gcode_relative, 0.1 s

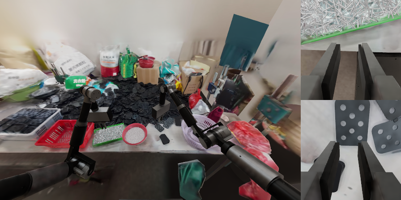R 666 -82 113, 0 0 -100, 65 -76 0, 14. L 547 316 179, 0 -1 -100, 3 -100 0, 14. Base. Camera 142 1 716, 80 0 -61, 0 -100 0

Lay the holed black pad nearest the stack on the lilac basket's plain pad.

T1 G91 G1 X3.7 Y1.3 Z-6.7 A0.2 B-0.5 C-0.1 S12.8
T2 G91 G1 X0.0 Y0.0 Z0.0 A0.0 B0.0 C0.0 S13.7
